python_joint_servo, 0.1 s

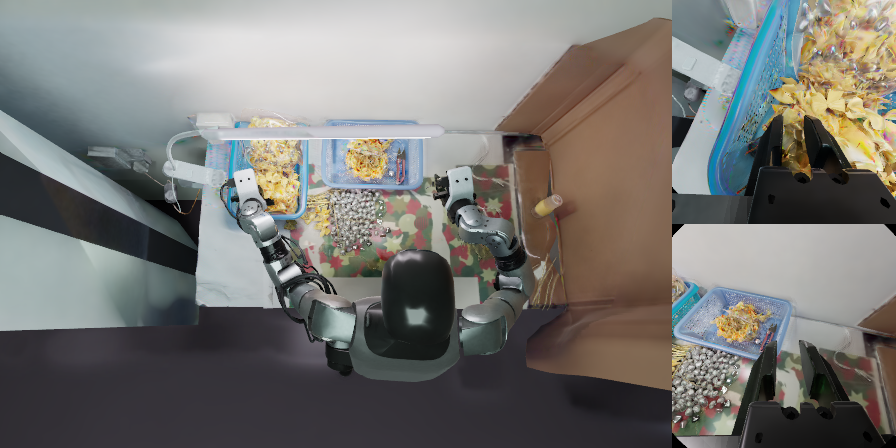R joints -49 -41 8 -25 91 64 -49, 353 -93 183, 82 26 -51, 30 -95 -1, 22. L joints -36 37 33 8 3 72 -27, 322 381 61, 66 20 -73, 30 -95 1, 20. Camera 2 133 1129, 22 2 -98, 8 -100 0
right.servo_j([-0.861, -0.718, 0.135, -0.439, 1.589, 1.118, -0.851])
right.gripper.move(0.022)
left.servo_j([-0.634, 0.644, 0.583, 0.143, 0.052, 1.257, -0.471])
left.gripper.move(0.020)

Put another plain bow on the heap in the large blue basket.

left.servo_j([-0.635, 0.644, 0.581, 0.141, 0.055, 1.259, -0.470])
left.gripper.move(0.013)
